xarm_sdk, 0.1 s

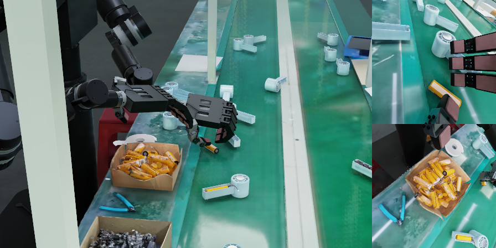R 285 -156 201, -26 91 -34, 81 1 -58, 117, tips -38 84 167, 67 210 227, 64 238 202, 63 257 170. L 512 95 27, 40 -48 -78, -73 -69 5, 35, tips -19 -100 155, -31 -133 150, -38 -154 127, -37 -172 100. Camera 656 -1761 949, -12 90 -42, 99 13 0
right.set_servo_cartesian([285.0, -156.1, 200.6, -120.0, -47.8, 38.9])
right.set_gripper_position(850)
right.move_thumb(-38.0, 83.9, 167.1)
right.move_index(67.2, 210.2, 226.8)
right.move_middle(64.4, 238.3, 202.4)
right.move_ring(63.1, 256.8, 169.6)
left.set_servo_cartesian([511.9, 94.6, 27.2, 176.7, -38.4, -44.6])
left.set_gripper_position(246)
left.move_thumb(-19.3, -99.9, 155.3)
left.move_index(-31.1, -133.0, 150.4)
left.move_middle(-38.4, -153.8, 126.9)
left.move_ring(-36.8, -172.4, 100.4)

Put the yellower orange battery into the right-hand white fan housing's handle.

right.move_thumb(-37.3, 84.5, 166.8)
right.move_index(67.9, 210.3, 226.9)
right.move_middle(65.1, 238.4, 202.4)
right.move_ring(63.6, 257.0, 169.7)
left.set_servo_cartesian([511.2, 94.9, 13.9, 176.9, -38.1, -44.8])
left.set_gripper_position(239)
left.move_thumb(-18.7, -100.1, 155.3)
left.move_index(-31.2, -132.4, 149.9)
left.move_middle(-38.5, -153.2, 126.5)
left.move_ring(-37.0, -171.8, 100.0)
